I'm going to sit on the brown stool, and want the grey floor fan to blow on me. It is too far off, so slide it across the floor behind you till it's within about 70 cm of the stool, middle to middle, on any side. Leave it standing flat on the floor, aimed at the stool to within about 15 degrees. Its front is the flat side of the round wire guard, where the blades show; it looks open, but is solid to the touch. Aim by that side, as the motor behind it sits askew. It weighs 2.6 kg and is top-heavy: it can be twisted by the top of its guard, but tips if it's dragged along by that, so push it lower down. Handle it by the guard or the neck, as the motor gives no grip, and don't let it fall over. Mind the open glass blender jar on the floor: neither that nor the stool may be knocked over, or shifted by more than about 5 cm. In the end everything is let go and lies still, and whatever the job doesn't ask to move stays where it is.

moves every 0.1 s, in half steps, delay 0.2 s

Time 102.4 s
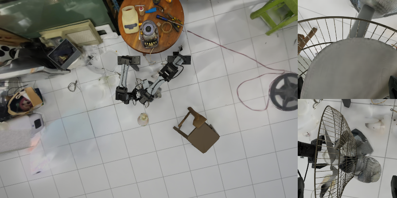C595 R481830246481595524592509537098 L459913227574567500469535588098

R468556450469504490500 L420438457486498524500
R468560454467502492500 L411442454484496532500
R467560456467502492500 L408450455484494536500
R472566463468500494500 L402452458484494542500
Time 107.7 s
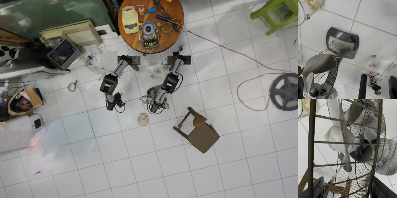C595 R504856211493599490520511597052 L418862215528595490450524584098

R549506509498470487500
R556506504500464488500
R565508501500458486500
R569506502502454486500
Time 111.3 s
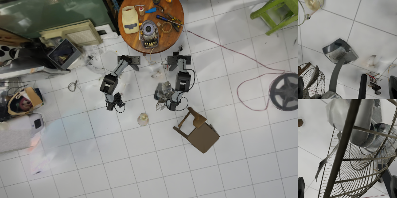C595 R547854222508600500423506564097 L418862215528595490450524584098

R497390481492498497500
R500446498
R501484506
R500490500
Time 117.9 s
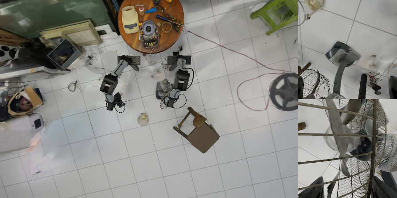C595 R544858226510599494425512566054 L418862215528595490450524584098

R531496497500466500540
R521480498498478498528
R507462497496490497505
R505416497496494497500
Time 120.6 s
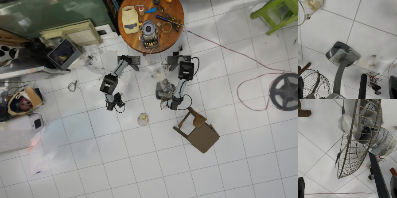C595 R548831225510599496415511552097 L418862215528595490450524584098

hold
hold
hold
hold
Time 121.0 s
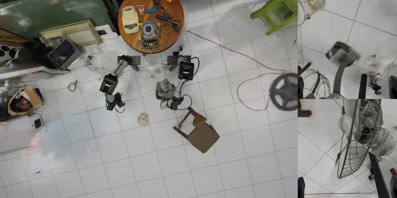C595 R548831225510599496415511551097 L418862215528595490450524584098

hold
hold
hold
hold
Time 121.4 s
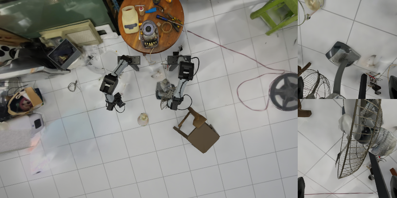C595 R548831225510599496415511551097 L418862215528595490450524584098

done
